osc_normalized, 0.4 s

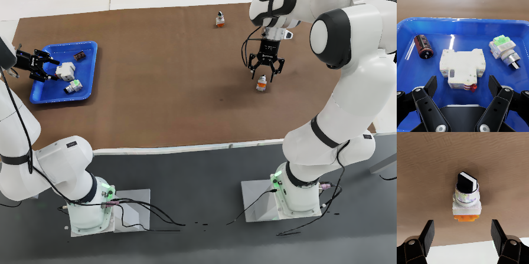R 396 -324 51, -54 17 -82, -31 -95 1, 73. L 532 567 36, 5 -75 -66, -100 -7 0, 85. Camera -272 -23 967, 43 -1 -90, -7 -100 -2

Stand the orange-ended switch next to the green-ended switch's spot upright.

[0.003, 0.004, -0.087, 0.000, 0.000, 0.000, -0.65, -0.006, 0.089, 0.240, 0.000, 0.000, 0.000, -0.93]
